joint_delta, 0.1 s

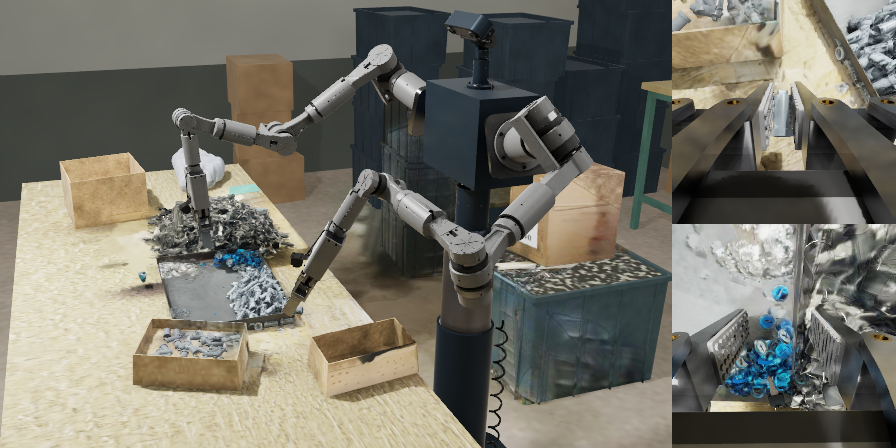R joints -35 85 109 -54 7 113 1, 589 -308 75, -9 0 -100, 0 -100 0, 47. L joints 31 61 -35 -110 -48 80 -56, 512 228 110, 44 -23 -87, -46 -89 0, 12. Camera 942 1674 845, -32 -88 -34, -94 35 0

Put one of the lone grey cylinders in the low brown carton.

R500500500500500500500499 L559503446440542620377495
